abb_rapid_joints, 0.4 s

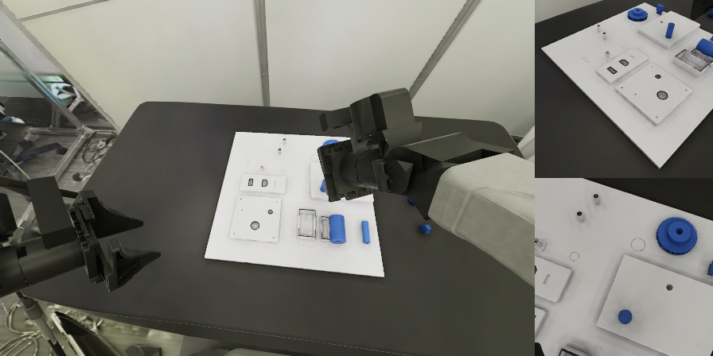R joints 19 109 85 -30 0 0, 434 -99 101, 55 19 -81, 33 -94 0, 43. L joints 25 75 47 -32 54 55, 297 262 119, 60 -61 -51, -70 -71 2, 74. Camera 191 13 515, 54 8 -84, 8 -100 -4
T_ROB_R: MoveAbsJ [19.1,108.8,84.6,-30.2,0.0,-0.4], vmax, fine, tool0;
T_ROB_R: g_MoveTo 42.9;
T_ROB_L: MoveAbsJ [25.3,75.5,46.7,-32.4,54.3,54.5], vmax, fine, tool0;
T_ROB_L: g_MoveTo 74.0;

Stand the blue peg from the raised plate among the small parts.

T_ROB_R: MoveAbsJ [19.0,120.8,93.5,-28.0,0.0,-0.5], vmax, fine, tool0;
T_ROB_R: g_MoveTo 42.5;
